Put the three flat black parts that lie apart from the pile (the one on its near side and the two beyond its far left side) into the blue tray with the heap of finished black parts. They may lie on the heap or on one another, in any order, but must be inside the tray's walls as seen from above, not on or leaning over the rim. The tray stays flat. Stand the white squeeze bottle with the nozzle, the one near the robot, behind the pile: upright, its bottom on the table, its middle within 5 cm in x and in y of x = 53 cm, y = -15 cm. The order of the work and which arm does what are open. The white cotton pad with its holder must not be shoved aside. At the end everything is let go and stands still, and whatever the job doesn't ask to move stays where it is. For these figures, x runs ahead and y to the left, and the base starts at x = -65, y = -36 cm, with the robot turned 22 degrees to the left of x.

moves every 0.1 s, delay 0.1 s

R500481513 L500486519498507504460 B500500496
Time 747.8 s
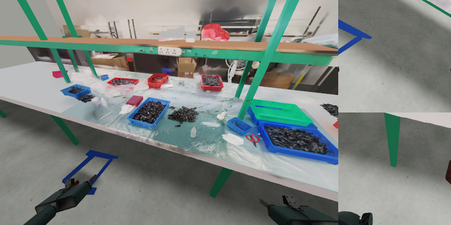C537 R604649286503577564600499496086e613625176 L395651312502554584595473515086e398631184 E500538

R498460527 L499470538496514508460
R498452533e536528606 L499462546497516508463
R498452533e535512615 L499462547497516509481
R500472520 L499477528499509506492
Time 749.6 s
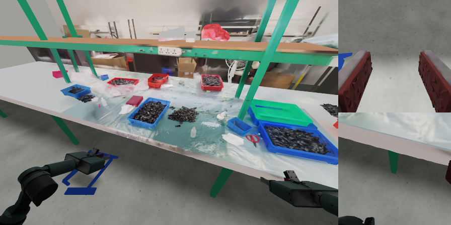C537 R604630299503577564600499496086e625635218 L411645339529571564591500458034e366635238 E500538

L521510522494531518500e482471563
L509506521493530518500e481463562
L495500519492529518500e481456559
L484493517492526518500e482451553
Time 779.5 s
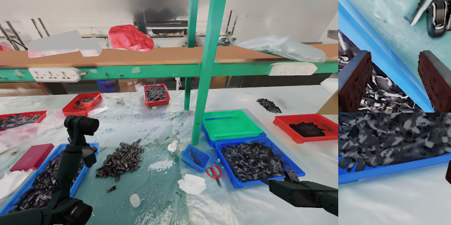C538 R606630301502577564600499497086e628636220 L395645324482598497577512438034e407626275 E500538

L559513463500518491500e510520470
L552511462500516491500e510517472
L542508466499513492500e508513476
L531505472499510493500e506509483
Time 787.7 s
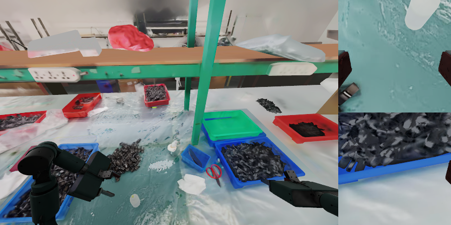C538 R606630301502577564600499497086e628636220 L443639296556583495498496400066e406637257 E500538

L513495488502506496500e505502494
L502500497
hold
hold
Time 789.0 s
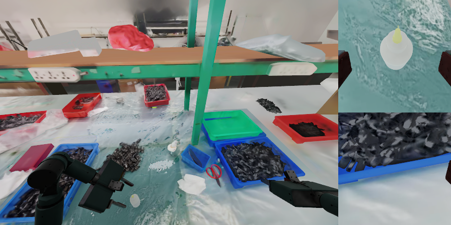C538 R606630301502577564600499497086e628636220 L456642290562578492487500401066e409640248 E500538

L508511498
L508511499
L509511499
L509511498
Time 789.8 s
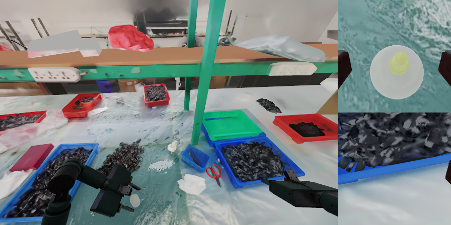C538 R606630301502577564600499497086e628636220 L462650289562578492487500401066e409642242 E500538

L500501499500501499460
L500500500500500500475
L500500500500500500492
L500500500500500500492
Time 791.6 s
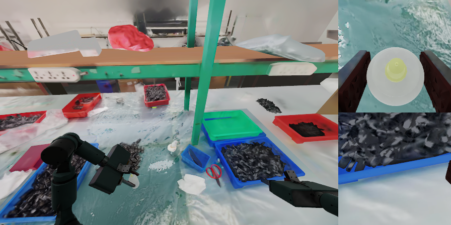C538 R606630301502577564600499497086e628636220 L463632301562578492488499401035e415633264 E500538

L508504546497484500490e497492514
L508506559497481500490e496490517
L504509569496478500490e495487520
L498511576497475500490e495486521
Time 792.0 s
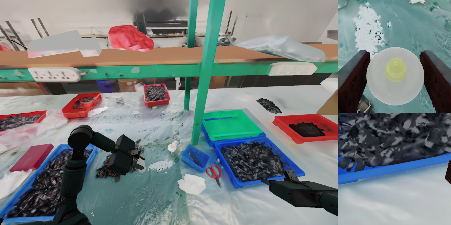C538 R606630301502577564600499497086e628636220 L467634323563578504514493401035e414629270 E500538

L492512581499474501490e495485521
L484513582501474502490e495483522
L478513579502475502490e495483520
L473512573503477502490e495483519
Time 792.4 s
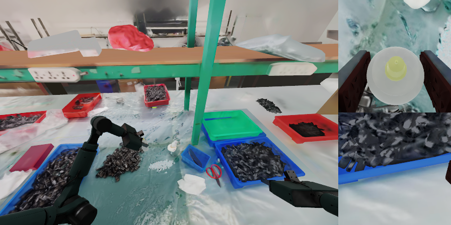C538 R606630301502577564600499497086e628636220 L463640358555579526551493414035e412622279 E500538

L471510564503480502490e495483517
L472508554503483502490e496484515
L475506543504486502490e496487512
L480504531503490502490e497491508
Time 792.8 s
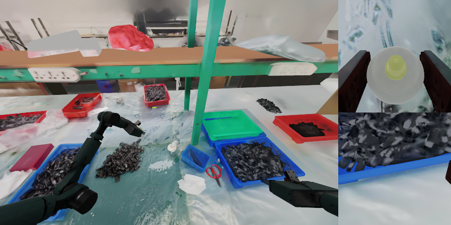C538 R606630301502577564600499497086e628636220 L451645385543579544574498433035e411616286 E500538

L488502517501495501490e499493506
L496499506e500497502
hold
hold
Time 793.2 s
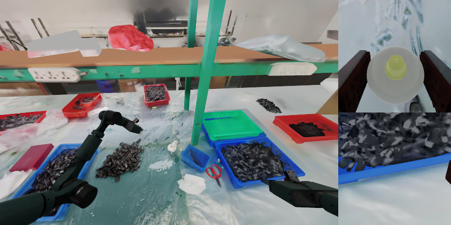C538 R606630301502577564600499497086e628636220 L447646391538579548579500438035e410614288 E500538

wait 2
L500506500
L501512501
L501514501
L500508500
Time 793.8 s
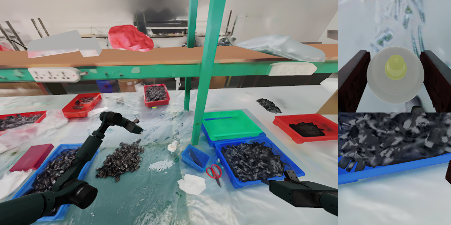C538 R606630301502577564600499497086e628636220 L447649392538578549579500438035e410614288 E500538

L500504499
L500504500
L500503500501500500528
L500501500501500500528
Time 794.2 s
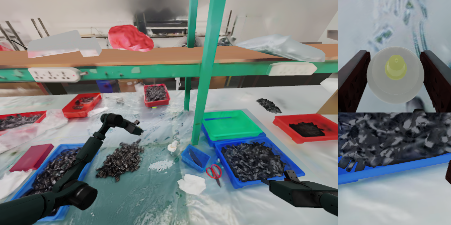C538 R606630301502577564600499497086e628636220 L447651392538578549579500438040e410615287 E500538

L500501500500500500516
hold
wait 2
L491483488
L483465478
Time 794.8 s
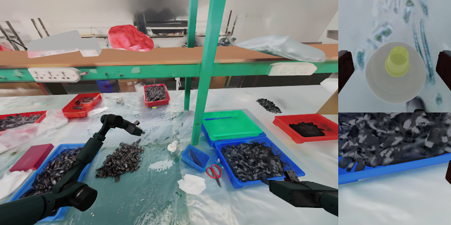C538 R606630301502577564600499497086e628636220 L447650390538578549579500438062e410616287 E500538

L480461475
L480462474
L489479486
L498496497
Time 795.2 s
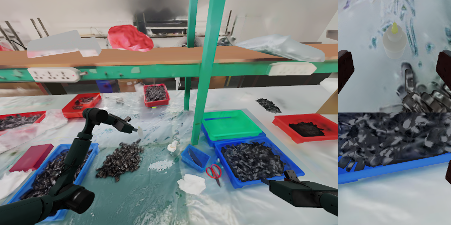C538 R606630301502577564600499497086e628636220 L439634381538578550579501438062e407617285 E500538

hold
hold
hold
hold
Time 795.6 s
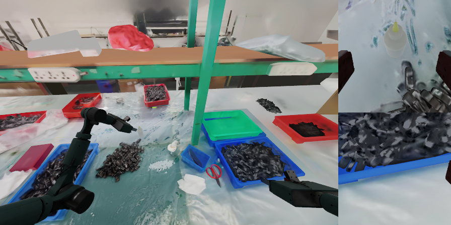C538 R606630301502577564600499497086e628636220 L439633381538578550579501438062e407617285 E500538

hold
hold
hold
hold
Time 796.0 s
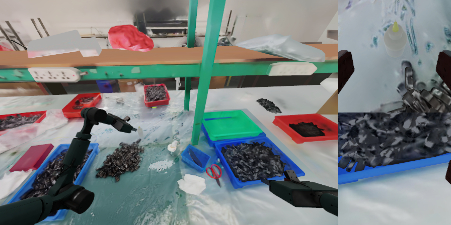C538 R606630301502577564600499497086e628636220 L439633381538578550579501438062e407617285 E500538

hold
hold
hold
hold
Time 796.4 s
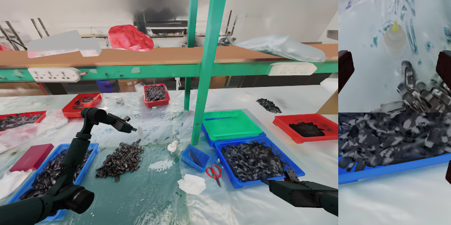C538 R606630301502577564600499497086e628636220 L439633381538578550579501438062e407617285 E500538

hold
hold
hold
hold
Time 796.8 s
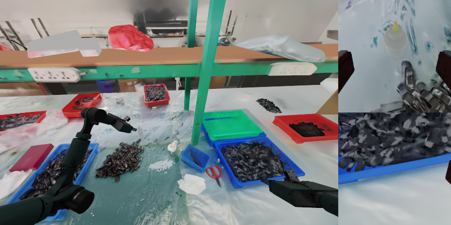C538 R606630301502577564600499497086e628636220 L439633381538578550579501438062e407617285 E500538

done
